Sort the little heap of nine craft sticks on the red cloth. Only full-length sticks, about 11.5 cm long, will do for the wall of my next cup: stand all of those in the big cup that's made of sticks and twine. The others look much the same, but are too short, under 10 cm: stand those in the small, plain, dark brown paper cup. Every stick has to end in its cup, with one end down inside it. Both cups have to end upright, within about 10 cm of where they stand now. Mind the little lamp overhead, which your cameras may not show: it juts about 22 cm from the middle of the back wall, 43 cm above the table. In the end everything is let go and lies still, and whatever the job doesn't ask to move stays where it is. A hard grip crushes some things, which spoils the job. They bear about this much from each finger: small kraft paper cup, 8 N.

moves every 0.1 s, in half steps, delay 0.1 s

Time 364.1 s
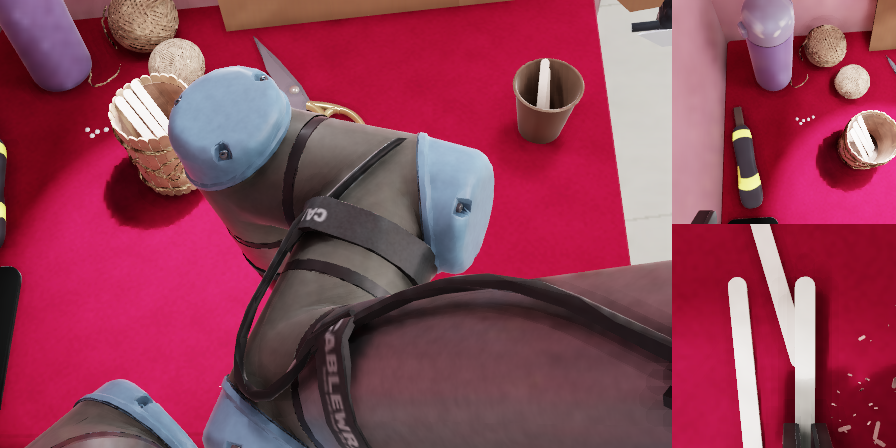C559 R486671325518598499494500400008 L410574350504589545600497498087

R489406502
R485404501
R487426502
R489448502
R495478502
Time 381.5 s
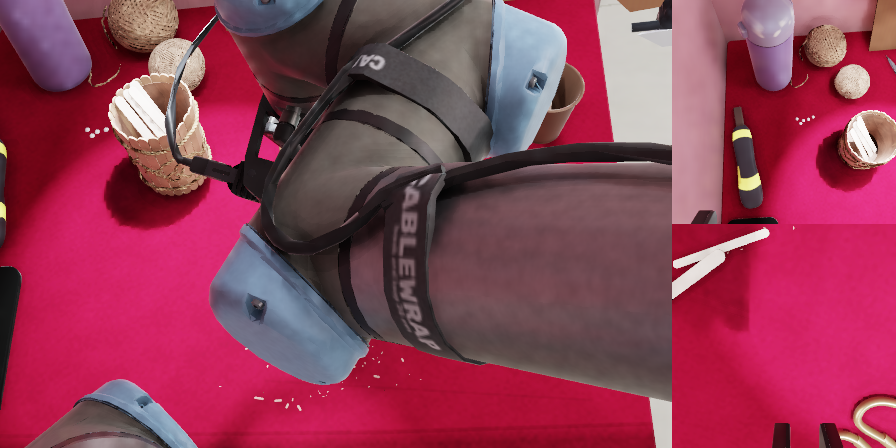C559 R493648348507599515410500543017 L410574350504589545600497498087

R600524443463586531500
R600524443466588535500
R594520447475582540500
R589520449479578541500
R564514464488558532500
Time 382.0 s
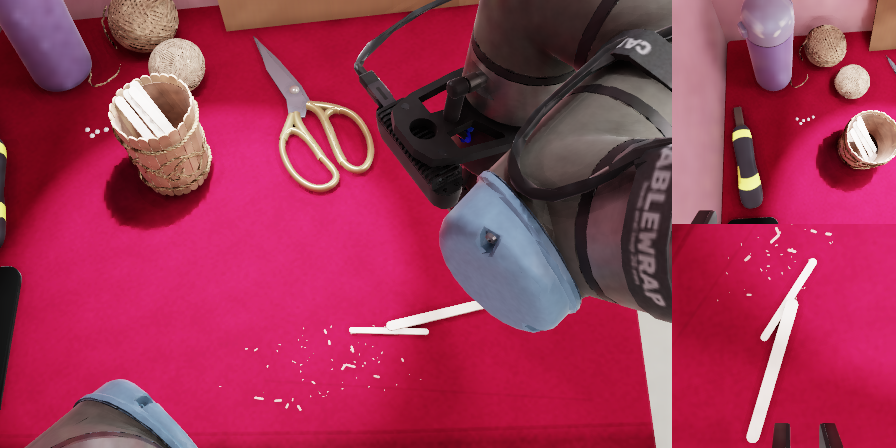C559 R515654335481598490456500590017 L410574350504589545600497498087

R545510476492540523500
R516502491497516508500
R508500496499508504500
hold
hold
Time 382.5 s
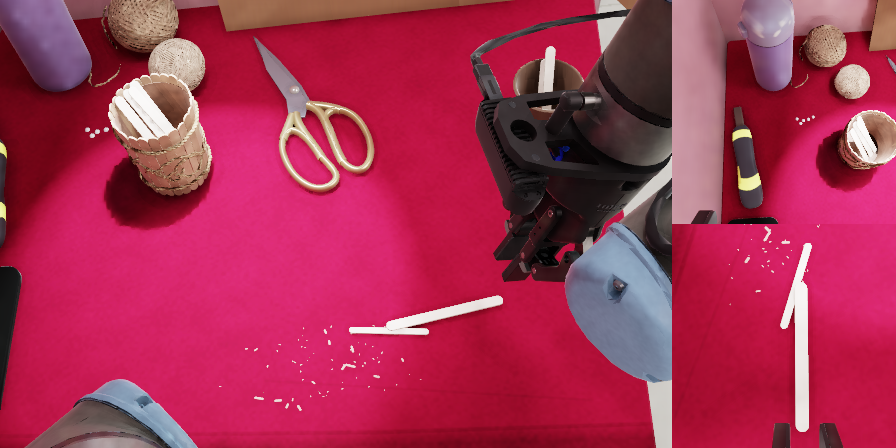C559 R522656331467594492478501598017 L410574350504589545600497498087

hold
hold
R492518499
R484536496
R473566492
R469580493
